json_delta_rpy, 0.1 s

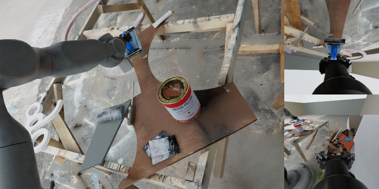R 301 -564 144, 70 39 -59, 48 -88 -1, 101. L 697 576 131, 66 57 -49, -69 72 -9, 30. Camera 207 -182 706, 30 63 -71, 47 -75 -46

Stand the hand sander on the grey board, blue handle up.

{"left": {"position": {"x": -14.8, "y": -2.1, "z": -0.8}, "rotation": {"roll": -0.1, "pitch": 0.2, "yaw": -2.9}, "grip": 0.00}}
